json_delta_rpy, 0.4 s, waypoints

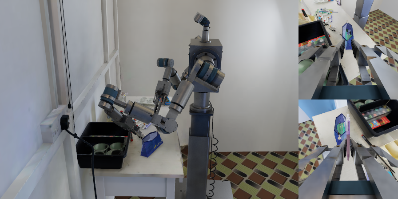R 283 131 164, 20 60 -77, 95 -32 0, 9. L 345 437 175, -27 -68 -68, -93 36 1, 19. Camera 83 1828 880, 13 -93 -34, -99 -14 0

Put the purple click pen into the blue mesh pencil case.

{"right": {"position": {"x": -20.5, "y": 99.2, "z": -0.9}, "rotation": {"roll": 4.9, "pitch": -1.3, "yaw": -1.5}, "grip": 0.00}, "left": {"position": {"x": 0.0, "y": -0.1, "z": 0.2}, "grip": 0.21}}
